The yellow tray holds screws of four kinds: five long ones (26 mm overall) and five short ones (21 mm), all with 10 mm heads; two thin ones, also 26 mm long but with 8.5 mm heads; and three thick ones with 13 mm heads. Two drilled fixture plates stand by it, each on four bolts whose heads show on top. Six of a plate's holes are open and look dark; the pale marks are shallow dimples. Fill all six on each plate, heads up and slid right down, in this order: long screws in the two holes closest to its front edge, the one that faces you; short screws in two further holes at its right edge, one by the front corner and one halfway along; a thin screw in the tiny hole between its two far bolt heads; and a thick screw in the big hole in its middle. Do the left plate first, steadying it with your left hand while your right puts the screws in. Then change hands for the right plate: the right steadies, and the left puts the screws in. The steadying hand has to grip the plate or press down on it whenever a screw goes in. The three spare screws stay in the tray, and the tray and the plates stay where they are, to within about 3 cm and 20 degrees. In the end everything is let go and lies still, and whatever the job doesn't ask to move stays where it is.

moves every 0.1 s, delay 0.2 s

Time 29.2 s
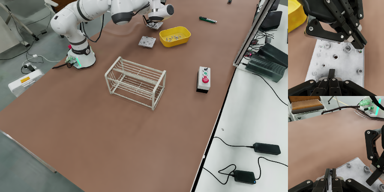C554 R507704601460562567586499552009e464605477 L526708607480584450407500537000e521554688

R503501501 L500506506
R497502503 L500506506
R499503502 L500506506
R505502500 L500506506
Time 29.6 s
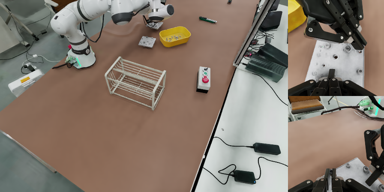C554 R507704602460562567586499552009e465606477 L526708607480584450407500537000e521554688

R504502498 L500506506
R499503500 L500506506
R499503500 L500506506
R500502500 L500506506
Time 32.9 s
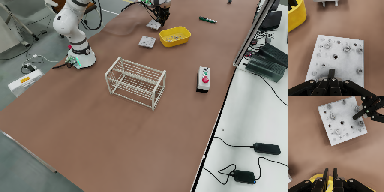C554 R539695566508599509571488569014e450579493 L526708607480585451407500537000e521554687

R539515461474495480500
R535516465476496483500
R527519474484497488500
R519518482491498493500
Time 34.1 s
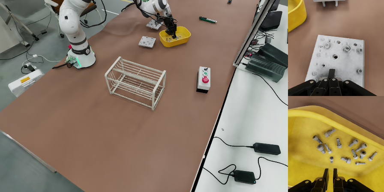C554 R560706544543584466562500579014e452586509 L526708607480585451407500537000e521554687

R500507500500501501500
R500513499500502501500
R501516500
R501513500
R501509501
R501508500
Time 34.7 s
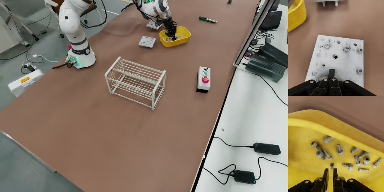C554 R560712544541584466563501578014e454589509 L526708607480585451407500537000e521554687

R502507500
R501505500
R501503501
R501502501
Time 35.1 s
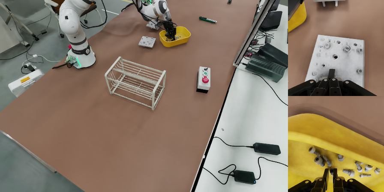C554 R560715544541584466563501578014e455590510 L526708607480585451407500537000e521554687

hold
hold
hold
hold
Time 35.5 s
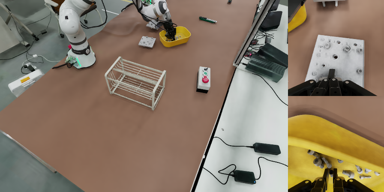C554 R560716544542584466563501578014e455591510 L526708607480585451407500537000e521554687

R500501500500501499486
R500501500500501500486
R500501500500500500488
R500500500500500500491
R499493501500500500491
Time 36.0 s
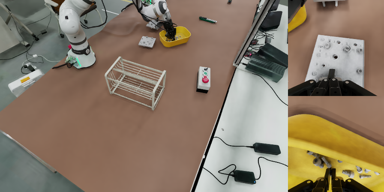C554 R560716544542584465563500577009e455591510 L526708607480585451407500537000e521554687

R498486501500500500491
R488470509504503506491
R478459515508506511491
R466459525514510520491
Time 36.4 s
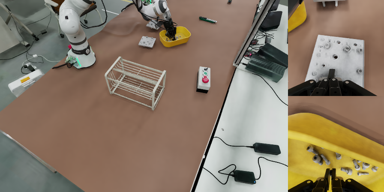C554 R559711546540586467565500576009e453588509 L526708607480585451407500537000e521554687

R457468530518513526491
R453479537522514529491
R455482539524515527491
R452489541527515523491
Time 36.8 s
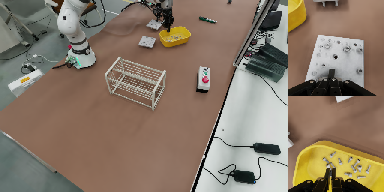C554 R543697559504599487577506563009e451582502 L526708607480585451407500537000e521554687

R452492541529516520491
R450497540531516515491
R450500540533516511491
R453507536531515508491
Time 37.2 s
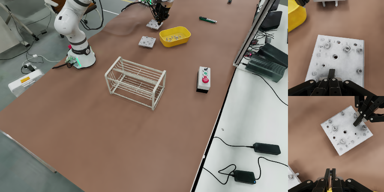C554 R523693577475592532589508546008e453582490 L526708607480585451407500537000e521554687

R457510533530514506491
R470514526521509504491
R478517517512505502491
R491511510504501501491
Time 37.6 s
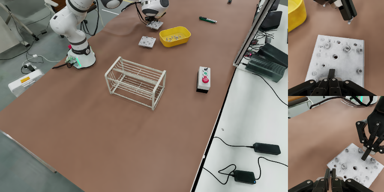C554 R506698590478568570596502529008e454585475 L526708607480585451407500537000e521554687

R497505506
hold
hold
R498499501
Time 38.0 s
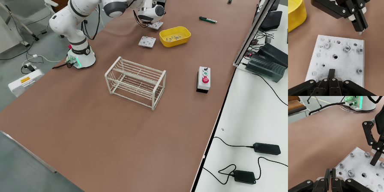C554 R504702593478565573596501527008e457591471 L526708607480585451407500537000e521554687

R498499501
hold
hold
hold
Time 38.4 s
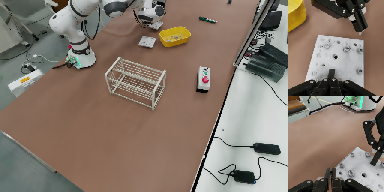C554 R504702593478565573596501528008e457591472 L526708607480585451407500537000e521554687

R505502505 L500502501
R511504511 L500502502
R512507512 L500503503
R508508509 L500504504
R503507501 L500505505
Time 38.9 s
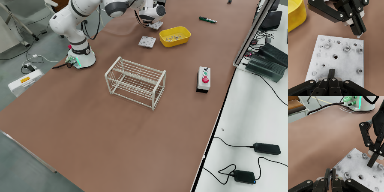C554 R507703596478565573596501528008e458593473 L526708607480585451407500537000e521554687

R501505497 L500506506
R498504498 L500506506
R496502500 L500506506
R499502500 L500506506
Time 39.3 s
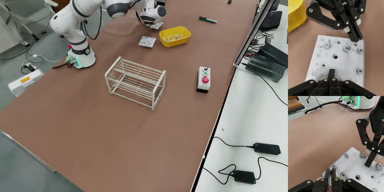C554 R508705596478565573596502528008e460595475 L526708607480584450407500537000e521554687

R504501499 L500506506
R502501500 L500506506
R497502503 L500506506
R499503502 L500506506
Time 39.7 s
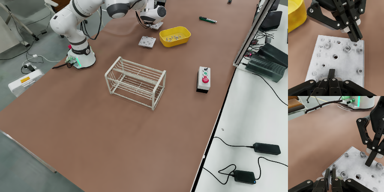C554 R508705596478565573596501528008e460595475 L526708607480584450407500537000e521554688

R504502500 L500506506
R503501500 L500506506
R497502503 L500506506
R498502502 L500506506
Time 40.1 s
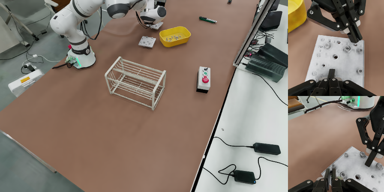C554 R508705596478565573596501528008e460595475 L526708607480584450407500537000e521554688

R503502500 L500506506
R503503498 L500506506
R500503500 L500506506
R500502500 L500506506
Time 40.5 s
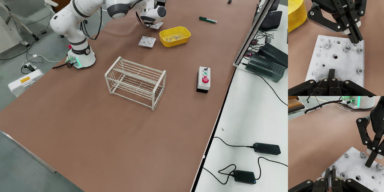C554 R508705597478565573596502528008e460596475 L526708607480584450407500537000e521554688

L500506506
L500506506
L500506506
L500506506
L500506506
L500506506
L500506506
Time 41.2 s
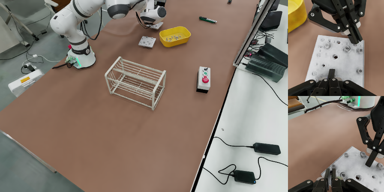C554 R508706597478565573596501528008e460596475 L526708607480584450407500537000e521554688

L500506506
L500506506
L500506506
L500506506
L500506506
R500501500 L500506506
L500506506
R500502500500499500514 L500506506
R500502500500499500506 L500506506
R500501500500499500505 L500506506
L500506506
R502494496500500501500 L500506506
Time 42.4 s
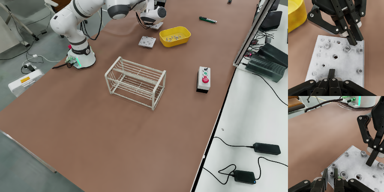C554 R508707597477565572596501529013e460596475 L526708607480584450407500537000e521554688

R503488492499501501500 L500506506
R511481480492509507500 L500506506
R515478472485517514500 L500506506
R519481468479523517500 L500503503
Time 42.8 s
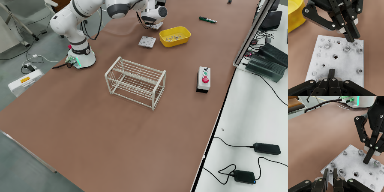C554 R510703593479567571597507522014e458591477 L526708607480584450407500537000e521554688

R520486470477527519500 L500501500
R520493472477530517500
R521495472478531515500
R520497470478532513500
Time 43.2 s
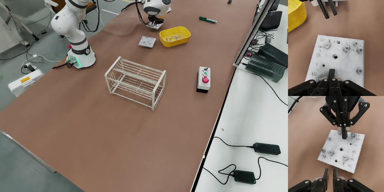C554 R519696579484582554591534476014e449577486 L526708607480585451407500537000e521554687

R520498471478533512500
R520500472479534509500
R520502473480535507500
R520505472481536504500
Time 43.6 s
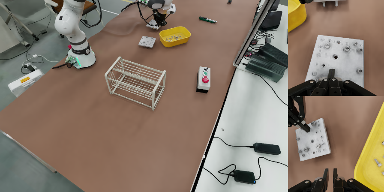C554 R528695567490594532559532426014e444573496 L526708607480585451407500537000e521554687

R521506471481536503500
R520512473483534501500
R520517475485532499500
R515523482490521498500
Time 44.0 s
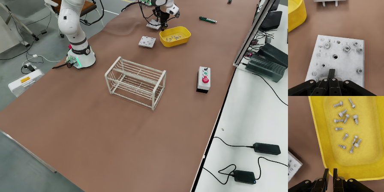C554 R536698555497599510509510401014e444574504 L526708607480585451407500537000e521554687

R510524489494510498500
R505516496498504499500
R503508498
hold
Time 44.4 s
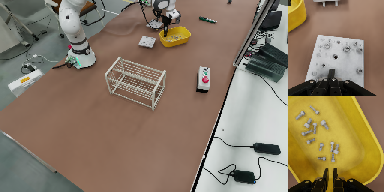C554 R540708549500600499488499401014e446578508 L526708607480585451407500537000e521554687

hold
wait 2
R502506500
R506512499
R507516499
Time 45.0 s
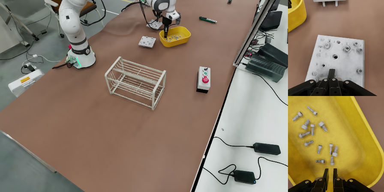C554 R541708549500600499488499401014e448580509 L526708607480585451407500537000e521554687

R506514499
R503510500
R502508500
R501508500
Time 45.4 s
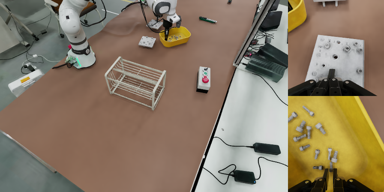C554 R543714549500600499488499401014e450583510 L526708607480585451407500537000e521554687

R501507500
R501504500
R502502500
R502501500
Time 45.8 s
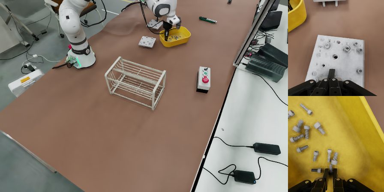C554 R543717549500600499488499401014e451585510 L526708607480585451407500537000e521554687

hold
hold
hold
R500501500500499500486
R500501500500499500486
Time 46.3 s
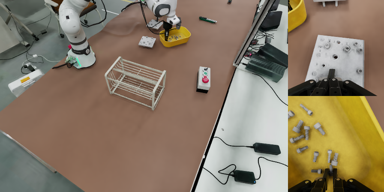C554 R543717549500600499488500401014e451585510 L526708607480585451407500537000e521554687

R500501500500500500489
R500501500500500500491
R500501500500500500491
R500501500500500500491
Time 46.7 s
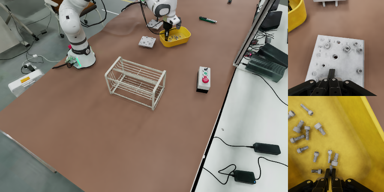C554 R543717549500600499488499401009e451585510 L526708607480585451407500537000e521554687

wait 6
R500497500
R500494500
R500489500
R499484500
R505486498500503501491
R511491496501507501491
R525496493501520500491
R533498491500531500491
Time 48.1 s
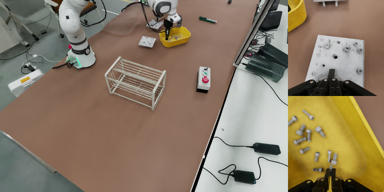C554 R546712548500600500483500401009e451585510 L526708607480585451407500537000e521554687

R531499493499528501491
R525499496500523501491
R515498498500514500491
R508497499500506500491
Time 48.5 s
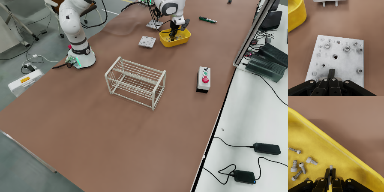C554 R558713544500600500444500417009e455592510 L526708607480585451407500537000e521554687

R502502502
R500507502
R500507501
R501503502
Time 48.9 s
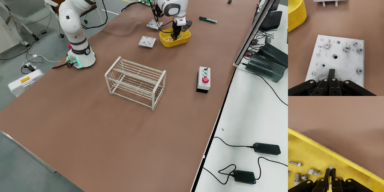C554 R560716543499600499440499420009e457596511 L526708607480585451407500537000e521554687

R500500502
R500501502
R500501502501500500514
R500501502501500500506
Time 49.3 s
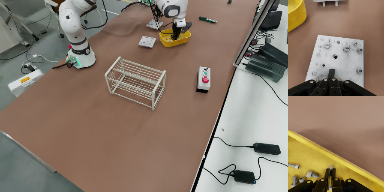C554 R560717543500600499440499420009e458597511 L526708607480585451407500537000e521554687

R500501502501500500506
R499500502
R498497501
R498494501
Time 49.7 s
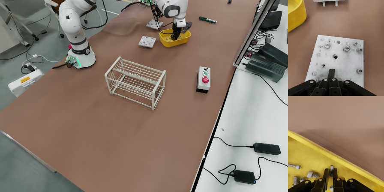C554 R560717543500600500440500420014e457597511 L526708607480585451407500537000e521554687

R498489501
R498485501
R498485501499495500500
R498490501499491499500
R498493501497480497500
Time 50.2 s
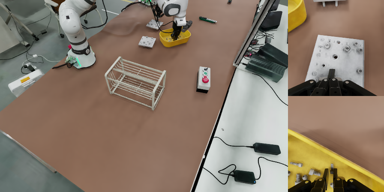C554 R560713543500600499442500418014e457595511 L526708607480585451407500537000e521554687

R499493501496469496500
R498492501494462496500
R498493501493459496500
R499494500492458497500
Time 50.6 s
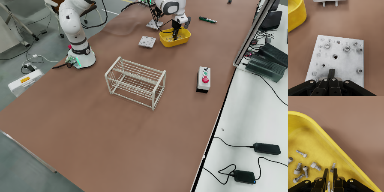C554 R560711543506600494482495402014e455592511 L526708607480585451407500537000e521554687

R499494500491457498500
R499493499490458499500
R498494499489458499500
R498494500487458500500
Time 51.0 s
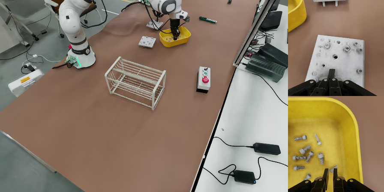C554 R561710543516598487545481413014e454589510 L526708607480585451407500537000e521554687

R499494500487459500500
R499494500485459501500
R499494499484459502500
R499495500483460503500
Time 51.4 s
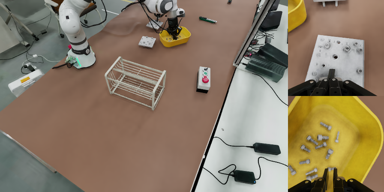C554 R561709543526595480587468463014e452587510 L526708607480585451407500537000e521554687

R500494500483461504500
R499494499481461505500
R499494499480462505500
R499494499481465505500
